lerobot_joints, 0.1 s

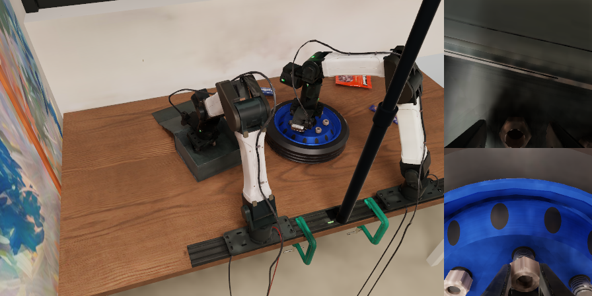R joints 36 115 95 -68 0 -106, 317 -28 103, 0 0 -100, 63 78 0, 20. L joints 6 111 65 -22 -7 -17, 411 324 25, 35 17 -92, 43 -90 -1, 42. Camera -487 511 912, 68 -21 -70, -29 -96 0
{"right_j1.pos": 36.4, "right_j2.pos": 114.8, "right_j3.pos": 94.5, "right_j4.pos": -68.2, "right_j5.pos": -0.2, "right_j6.pos": -106.0, "right_grip.pos": 21, "left_j1.pos": 6.1, "left_j2.pos": 110.6, "left_j3.pos": 64.7, "left_j4.pos": -21.7, "left_j5.pos": -7.0, "left_j6.pos": -16.6, "left_grip.pos": 43}

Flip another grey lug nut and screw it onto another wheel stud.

{"right_j1.pos": 35.7, "right_j2.pos": 114.9, "right_j3.pos": 92.0, "right_j4.pos": -66.9, "right_j5.pos": -1.5, "right_j6.pos": -69.7, "right_grip.pos": 13, "left_j1.pos": 6.0, "left_j2.pos": 110.6, "left_j3.pos": 63.5, "left_j4.pos": -20.4, "left_j5.pos": -6.8, "left_j6.pos": -16.3, "left_grip.pos": 44}
